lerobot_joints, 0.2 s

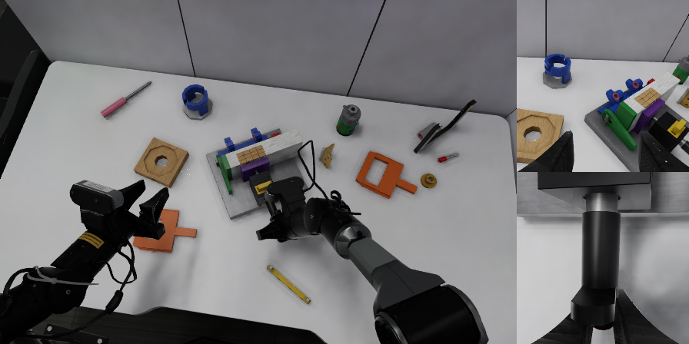R joints 33 116 -65 28 31 -22, 321 -51 36, 9 35 -93, 51 -82 -26, 13. L joints -32 64 -21 -39 -19 19, 301 179 215, 86 -28 -42, -21 -96 21, 44. Camera 101 -46 870, 38 6 -92, 16 -99 0
{"right_j1.pos": 32.6, "right_j2.pos": 116.3, "right_j3.pos": -64.5, "right_j4.pos": 27.8, "right_j5.pos": 30.9, "right_j6.pos": -21.7, "right_grip.pos": 13, "left_j1.pos": -31.9, "left_j2.pos": 64.0, "left_j3.pos": -21.2, "left_j4.pos": -38.7, "left_j5.pos": -18.9, "left_j6.pos": 19.4, "left_grip.pos": 44}

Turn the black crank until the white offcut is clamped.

{"right_j1.pos": 33.8, "right_j2.pos": 115.9, "right_j3.pos": -65.2, "right_j4.pos": 26.5, "right_j5.pos": 31.6, "right_j6.pos": -19.0, "right_grip.pos": 0, "left_j1.pos": -31.9, "left_j2.pos": 64.0, "left_j3.pos": -21.2, "left_j4.pos": -38.7, "left_j5.pos": -18.9, "left_j6.pos": 19.4, "left_grip.pos": 43}
